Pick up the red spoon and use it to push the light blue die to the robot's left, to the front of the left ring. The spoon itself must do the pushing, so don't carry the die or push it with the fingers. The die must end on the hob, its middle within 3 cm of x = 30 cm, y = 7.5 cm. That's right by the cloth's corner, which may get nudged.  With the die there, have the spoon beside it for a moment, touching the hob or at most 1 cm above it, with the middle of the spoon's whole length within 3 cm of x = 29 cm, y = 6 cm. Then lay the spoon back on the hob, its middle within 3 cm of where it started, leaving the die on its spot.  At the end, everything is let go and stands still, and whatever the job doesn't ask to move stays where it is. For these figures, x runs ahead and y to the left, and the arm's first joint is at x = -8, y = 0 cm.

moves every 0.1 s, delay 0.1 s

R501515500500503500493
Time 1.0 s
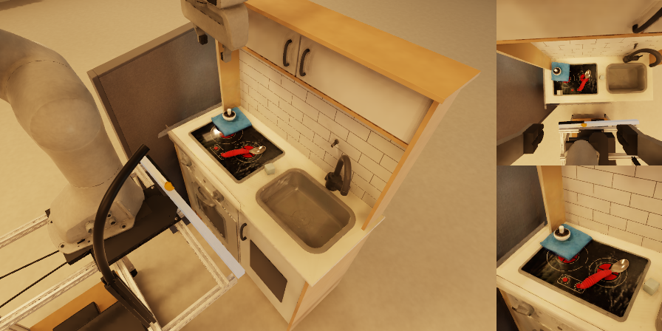C549 R481584403498600501561502420078e391499332

R502530500500506500495
R503536500500508500500
R503547500499510500496
R504552500499511500500
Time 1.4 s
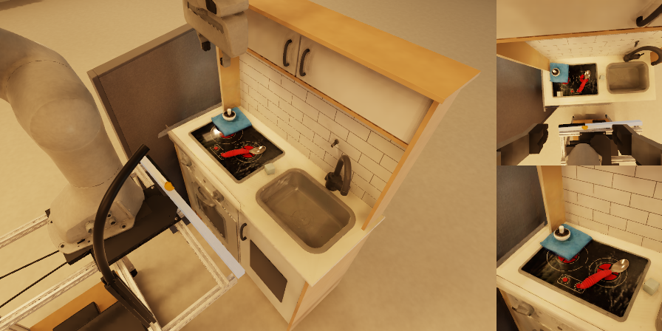C549 R482592404499600501556501417066e394498334

R504556500499512500500
R503548500499510500500
R503548501499511501496
R503549501500511500500
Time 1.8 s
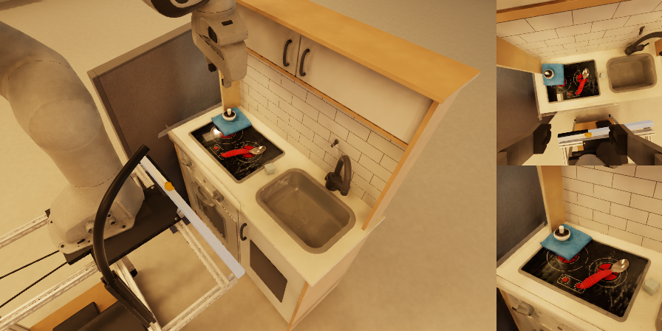C549 R483605404500600501548501412060e401495341

R503553502500512500500
R502547501500511501500
R502549501499511501496
R503550501499512501500
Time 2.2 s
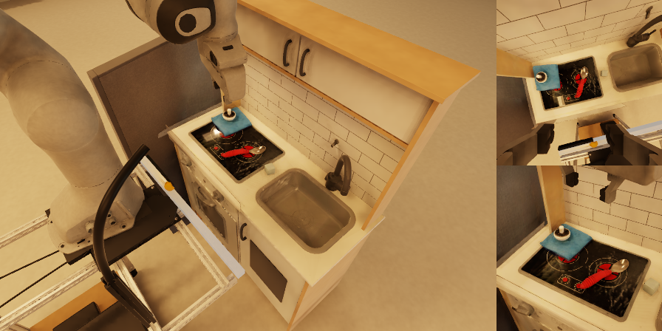C549 R484617404500600501540501408053e411493349

R503554501499512500500
R502547501499510501500
R502550501499511501496
R502551501500511501500
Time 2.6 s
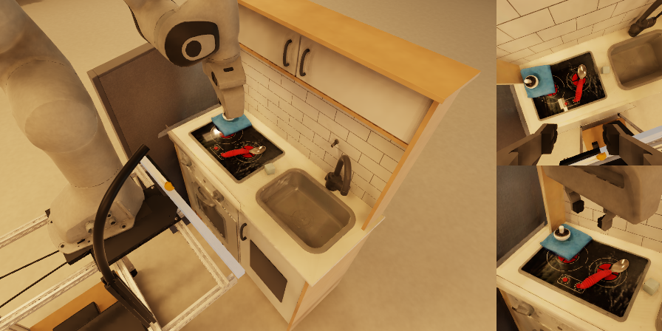C549 R484629404500600500531500405046e422493358

R504555501500512500500
R503548501499510501500
R503550502499508501500
R505549503499505501500
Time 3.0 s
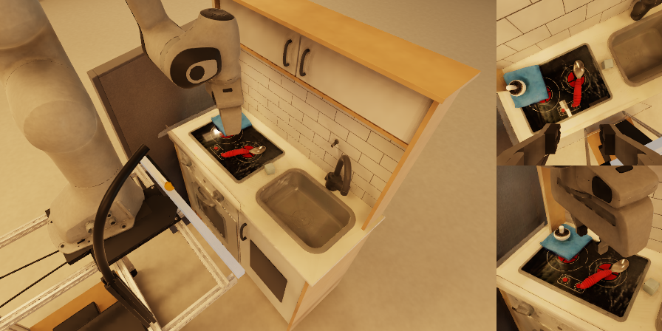C549 R484640403500600500523500403043e434496365

R506549504500504500500
R506542502499503500500
R507539501
R506534501
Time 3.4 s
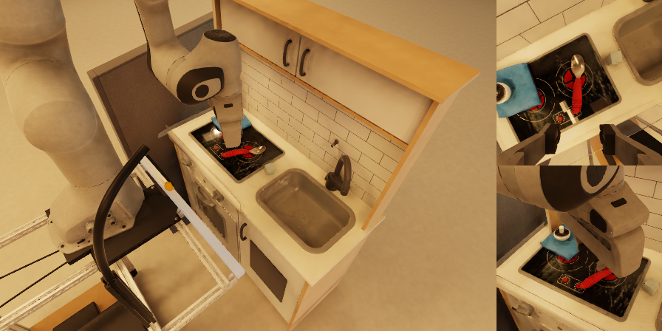C549 R485651404500600500521500402043e446501374

R505529503
R503526503
R503522503
R502518503
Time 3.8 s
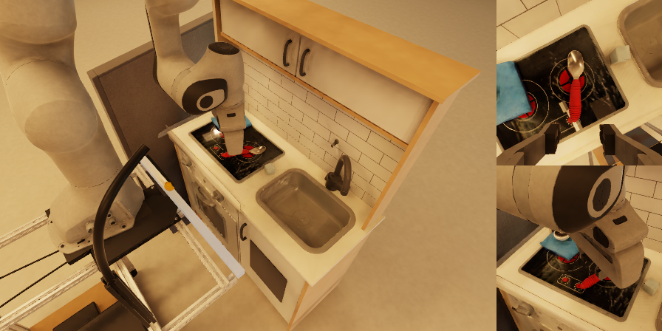C549 R486656404500600500521500402043e451505377

R502516502
R502516502
R502516502
R502516501
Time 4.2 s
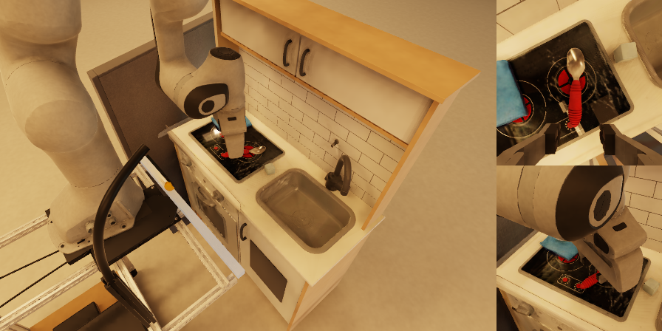C549 R487659404500600500520500402043e454507379

R501514501
R501511501
R501509501
R501507501
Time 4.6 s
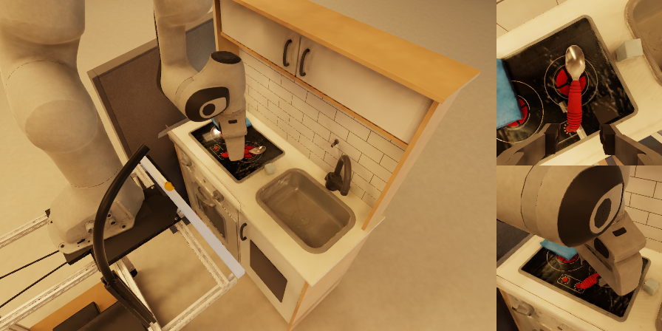C549 R487661404499600500520500402043e456509381

R501506501
R500506501
R500505501
R500504501
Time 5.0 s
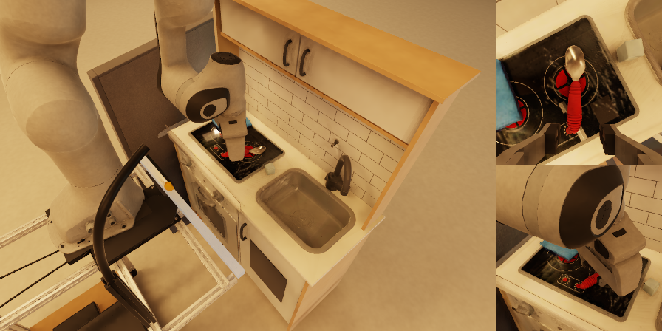C549 R487662404500600500520500402043e456510382

R500503501
hold
hold
hold
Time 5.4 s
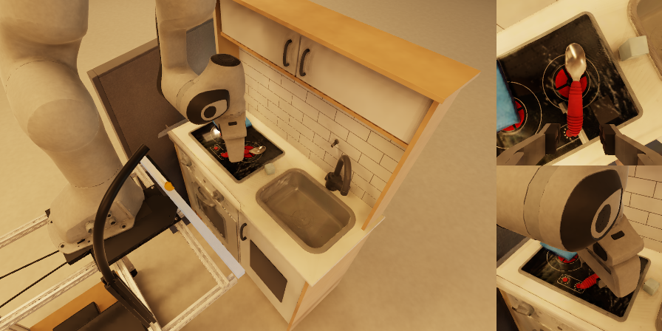C549 R487663404500600499520499402043e457511383

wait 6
R499505502
R498510503
R497514504
R497516505
R498517504500500501496
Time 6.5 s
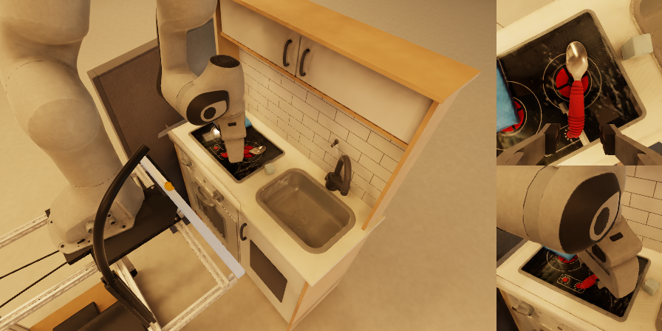C549 R486665405500600500520500402043e458512384

R500516503
R501516502
R501515502
R500515502
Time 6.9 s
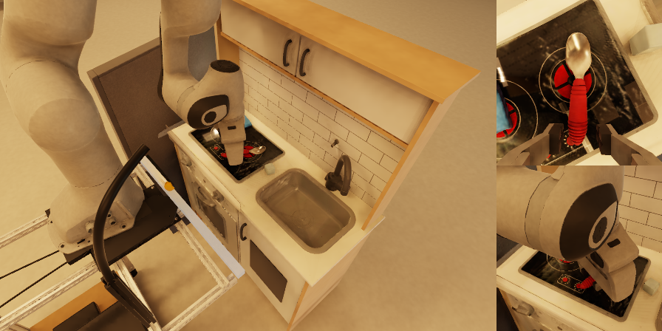C549 R486668405500600499520499402036e461515386

R500512502
R500509502
R500506502
R500504502
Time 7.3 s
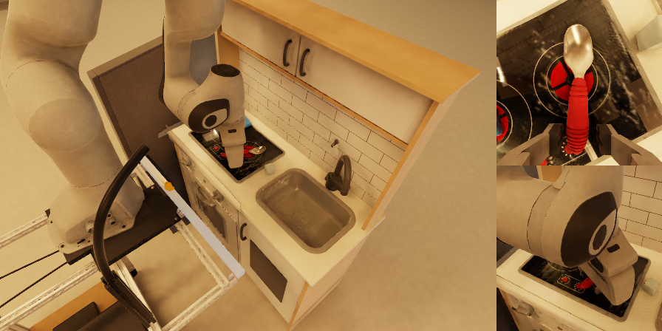C549 R486670405500600499520499402036e462517388

R500502502
hold
hold
hold
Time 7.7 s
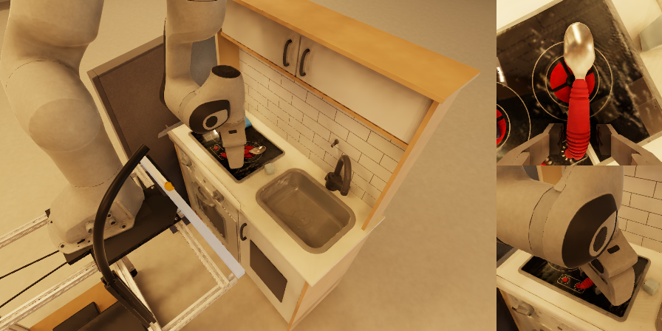C549 R486671406500600500521500402036e463518388

hold
hold
hold
hold
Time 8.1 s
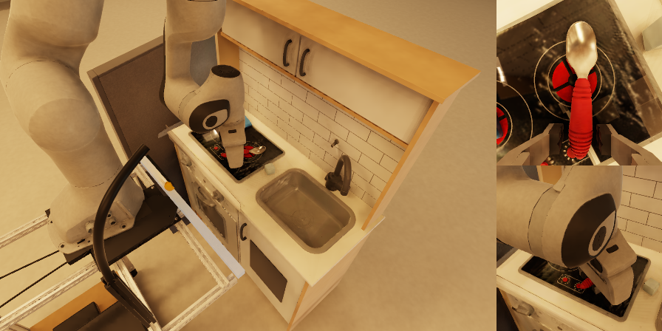C549 R486671406500600500520500402036e463518388

hold
R501500499500501500491
R500500499500500500491
R500500499500500500486
hold
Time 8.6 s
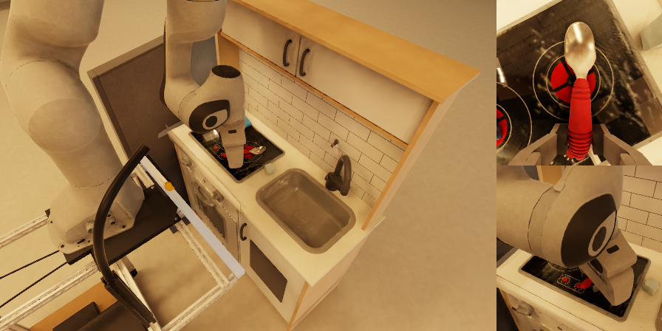C549 R486671406500600500520500402023e463518388

hold
hold
R500500499500500500494
R500500499500500500494
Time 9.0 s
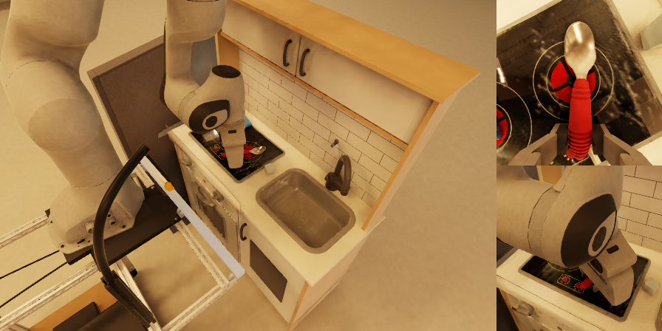C549 R486671406500600500519500402023e463518388

R500500499500500500494
R500500500500499500505
hold
R501493499500499500490
R502485497500498500490
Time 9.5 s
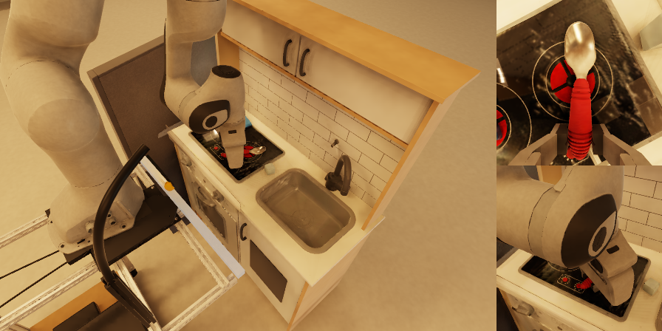C549 R486671406500600500519500402023e463517387

R510478488500493500490
R517472479500488500490
R521474471500484500490
R523478466499483501490
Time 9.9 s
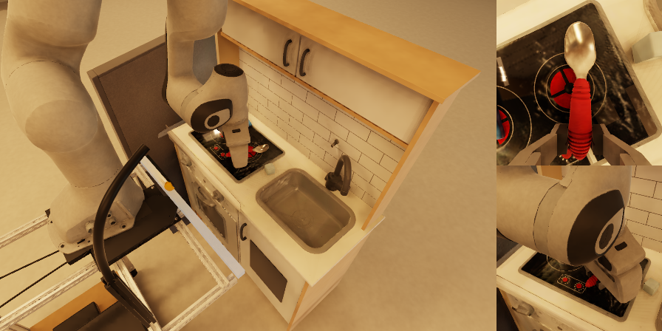C549 R492667402501600502528501404022e463515382

R522483465498483501490
R521487466498482502490
R521490468498482502490
R523491469498482502490
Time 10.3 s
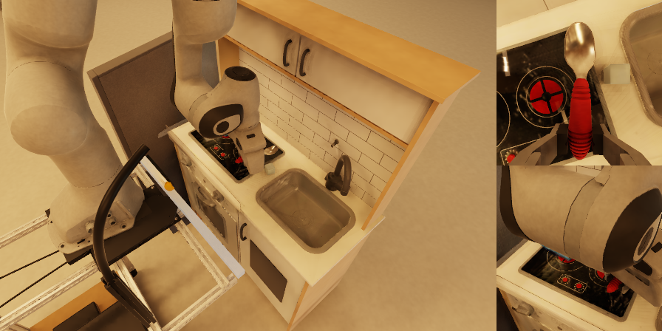C549 R498665393501600502540501409022e465513374

R526493471498482501490
R527493472498481501490
R526494474497482501490
R523495477497484502490
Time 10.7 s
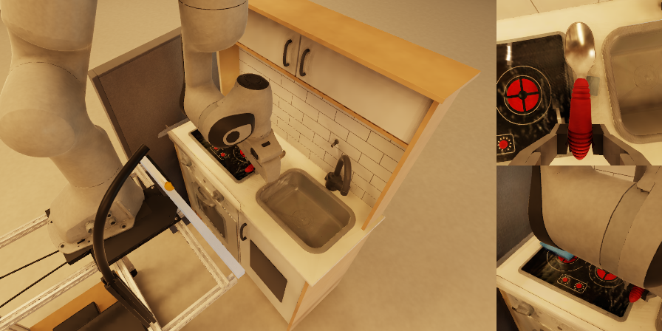C549 R505664385502600502554501416022e468513367

R519496481497486502490
R513497487498490502490
R510498489498491502490
R509499490498491502490
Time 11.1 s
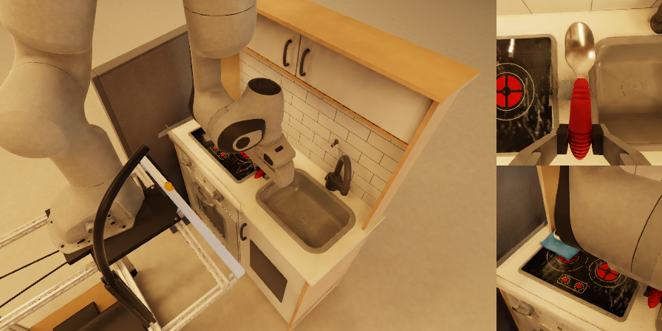C549 R510663381501600502562501421022e469513362

R508499490497492502490
R509499489497492502490
R509500489497493502490
R509500489498493502490
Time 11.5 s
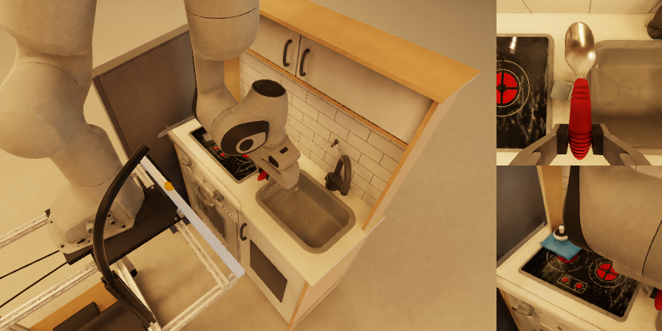C549 R512663378501600502566501425022e469513360

R508501490498493502490
R506501492498494502490
R504501494497495502490
R502501496497496502490
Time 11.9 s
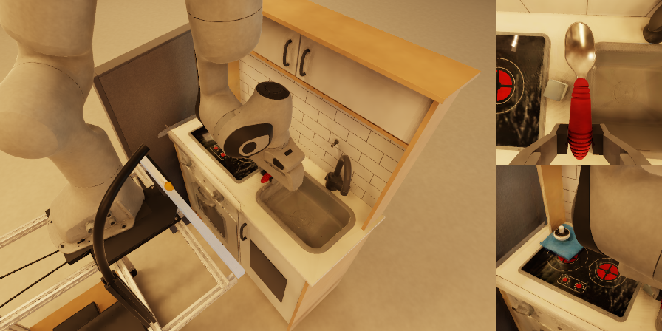C549 R513663377502600502568501427022e470513358

R502500496497497502490
R502500496497497502490
R502500496497497502490
R502500497498498501490
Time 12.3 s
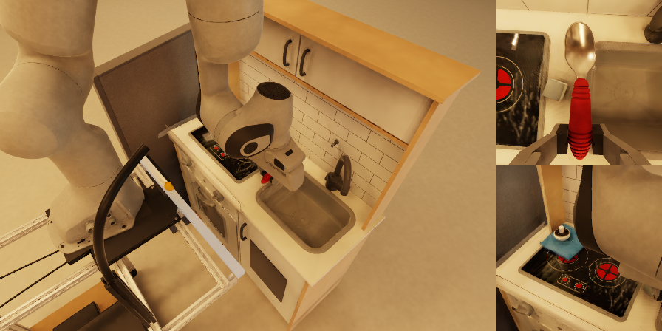C549 R514663377500600501569501428022e470513358

R502500497
R501500497
R500500497
R500500498
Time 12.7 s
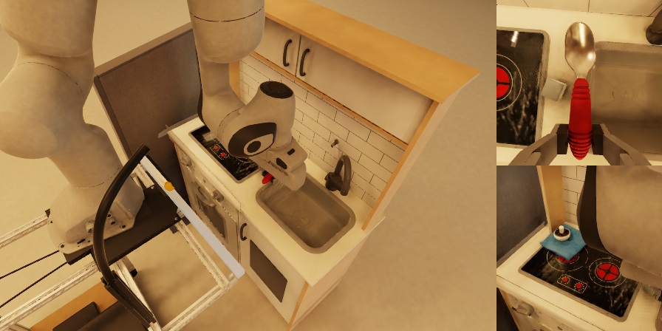C549 R514663376500600500570500429022e470513358

hold
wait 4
R497509501
R495518502
R494523505500502500490
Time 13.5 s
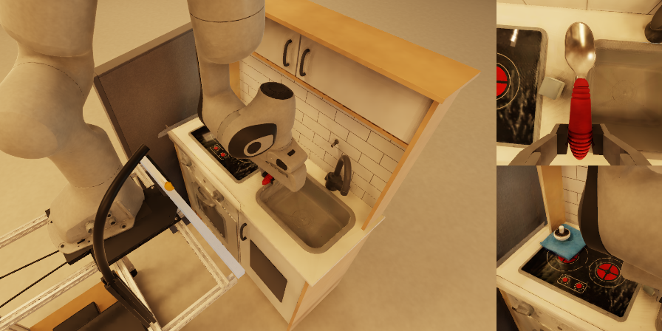C549 R513664375499600500570500429022e471514359

R495525509
R497519512501503499490
R498512513501502498490
R496506515
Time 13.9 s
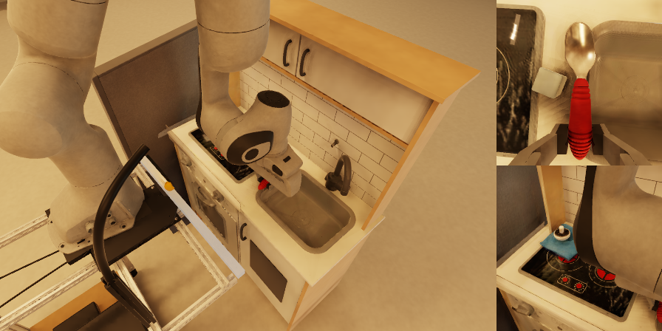C549 R511670377498600499570501428022e474517361

R495503516501500498490
R493499517
R491495517
R490492515
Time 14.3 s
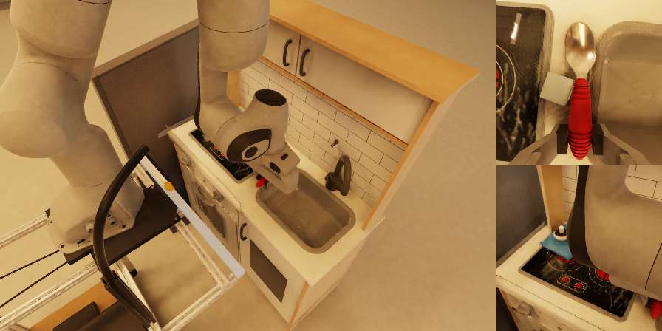C549 R510670381498600499571501430022e474518364

R489489514
R487487514501502498490
R484486516
R480487520
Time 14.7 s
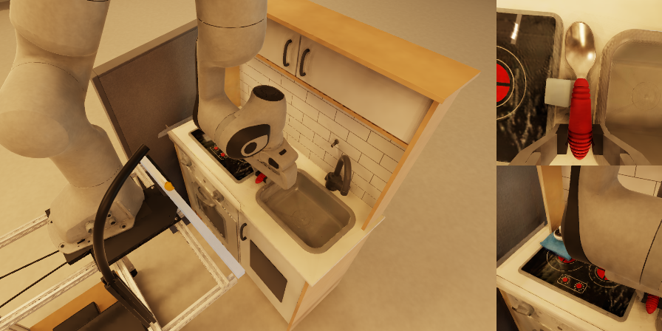C549 R509668383499600499571500430022e472517366

R477488522
R479490519
R482491514
R492492502
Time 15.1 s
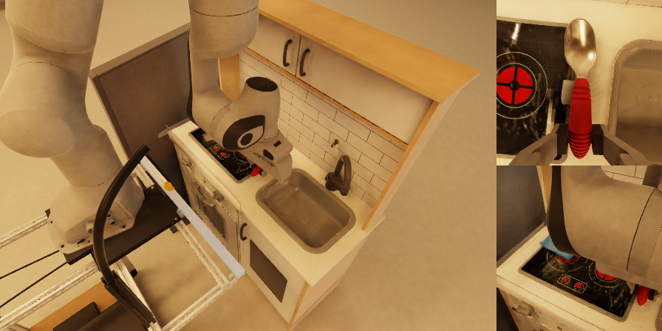C549 R505666388499600499572500430022e470515368

R501492492501503499490
R506491487501503499490
R508492485
R508493486
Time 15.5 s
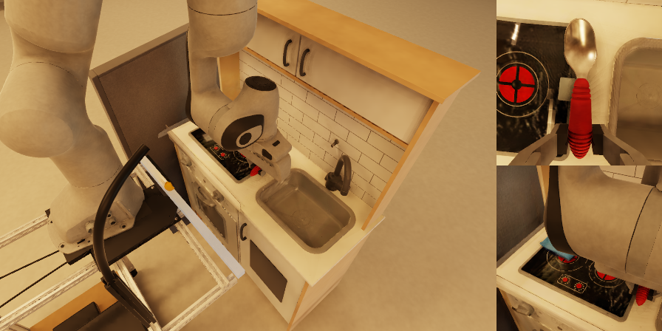C549 R507666385499600499570500429022e470515367

R507494490
R507495493
R507496494
R507496495
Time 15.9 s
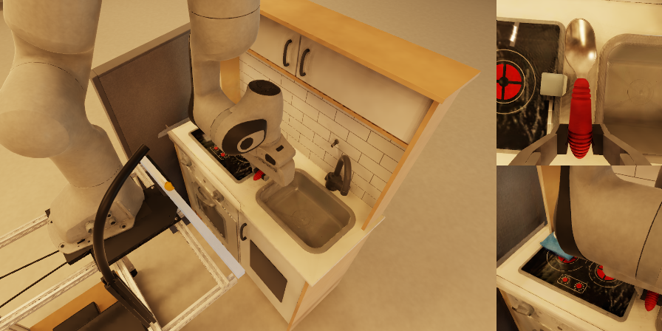C549 R509666381500600499569499428022e470515364

R506497495
R504497497
R502498499
R501498502
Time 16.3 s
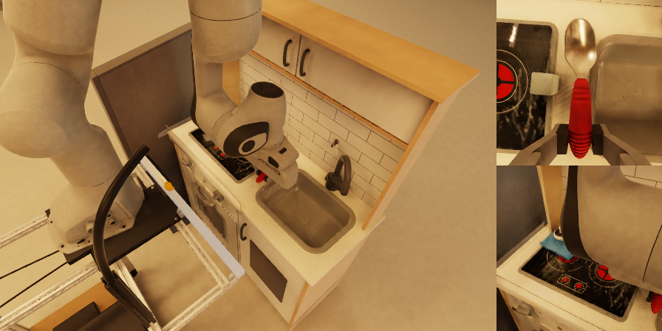C549 R510665379501600499569499428022e471515363

R500498503
R500498503
R500498503
R500498502
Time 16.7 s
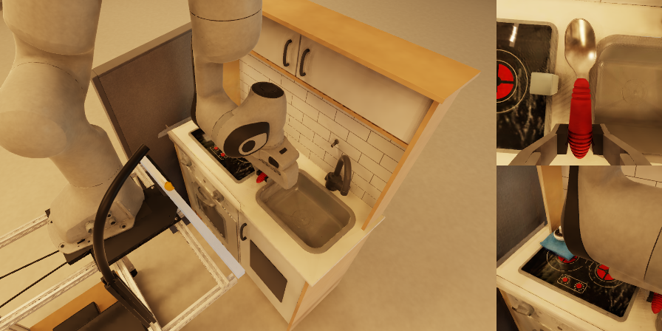C549 R510665380500600500570499428022e471515363

R500498501
hold
hold
hold
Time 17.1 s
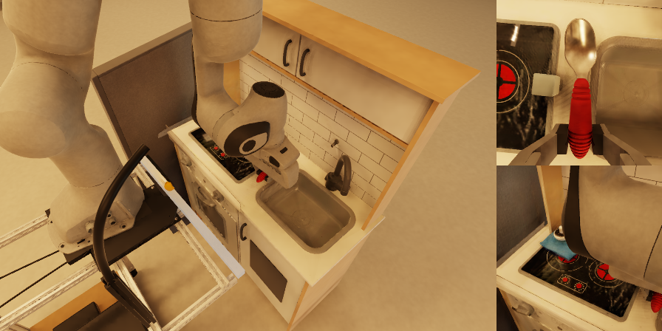C549 R510665380500600500570500429022e471515363

hold
hold
hold
hold
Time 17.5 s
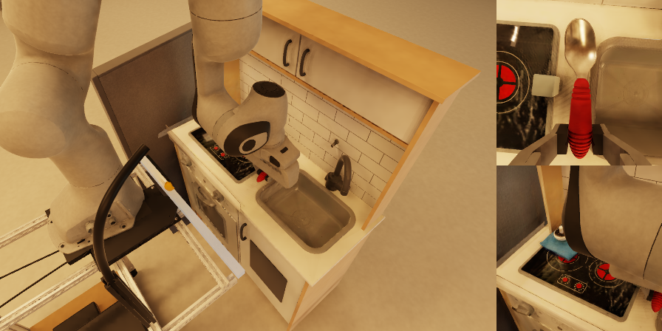C549 R511665380500600500570500429022e471514363

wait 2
R501505504497495503490
R503510509493490507490
R505512510494486506490
R507513510496484503490
R504513509498488501490
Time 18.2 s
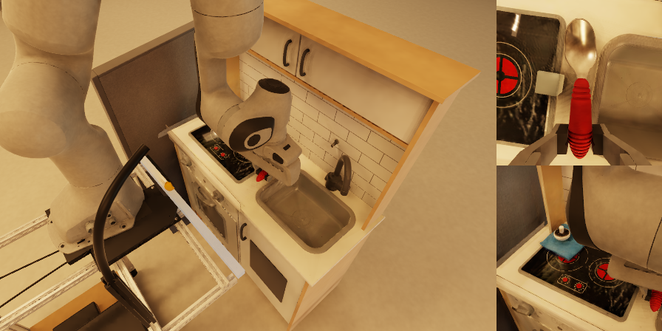C549 R510666382495600495578501437022e471515364

R500513507499492500490
R493512508499495500490
R488510511499497499490
R479509516
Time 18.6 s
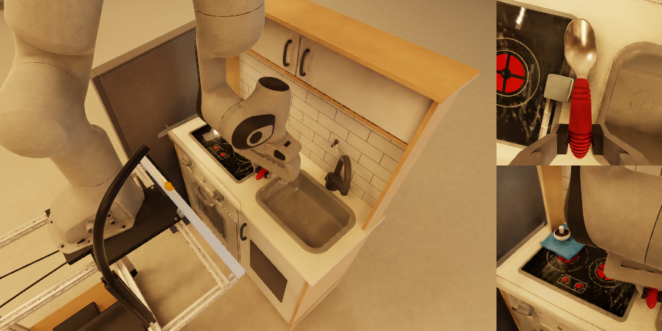C549 R509667384494600494581501441022e471515366

R470508519499501499490
R463507524500504498490
R459505526500506498490
R468503520501505497490
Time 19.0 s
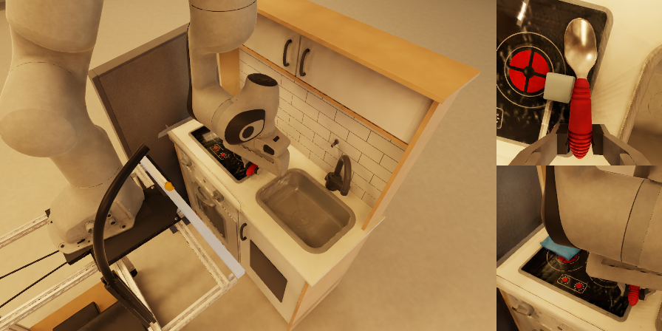C549 R498669391493599493581502441022e469515372

R468502520501507497490
R468500520501509497490
R474500516501508497490
R471499520501510497490
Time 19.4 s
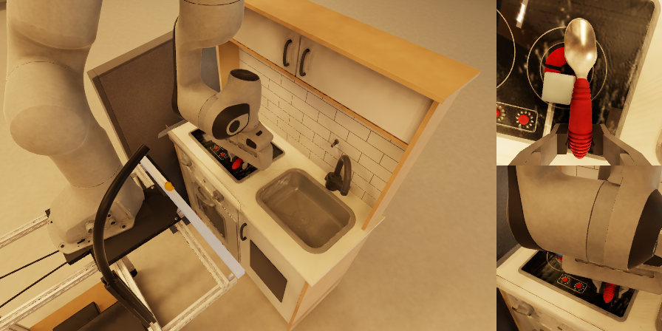C549 R490669397492599493578502438022e466515378

R469499522501511497490
R474499519501510497490
R472499521501511497490
R473499522501512497490
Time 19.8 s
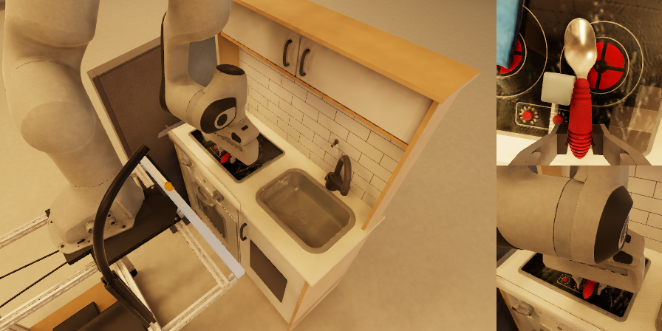C549 R480669403492599493573501431022e462515384

R473499522501513497490
R475499521501512497490
R478499519502511498490
R483499516502510498490
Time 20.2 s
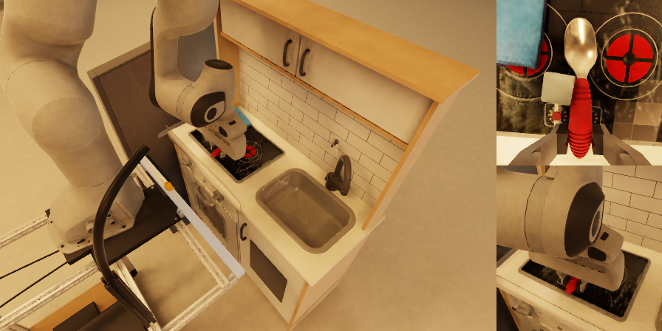C549 R474669409492599493566500425022e458515388

R487499514502509498490
R490499511502508498490
R490500511502507497490
R490500510502507497490
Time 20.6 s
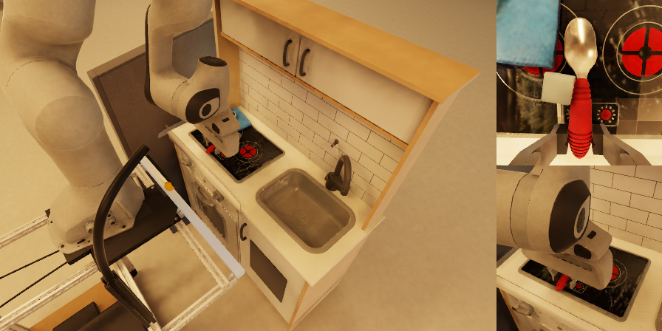C549 R471669411492599493563500422022e457514390

R489500510502506498490
R491500509502506498490
R494501507502505498490
R496502505502504498490
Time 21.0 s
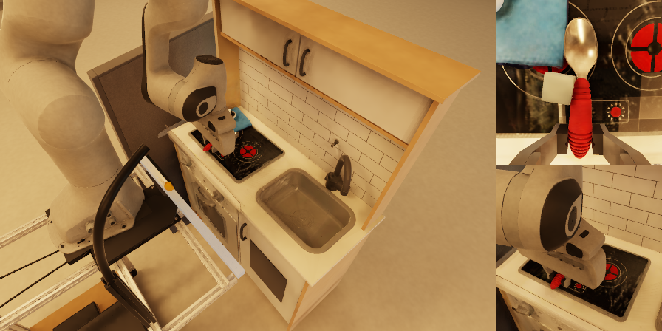C549 R469669413492599494561500420022e456514391

R497502504502503498490
R497502504502503498490
R497502504502503498490
R497502504502503498490
R497502504502503498490
R498502503501503498490
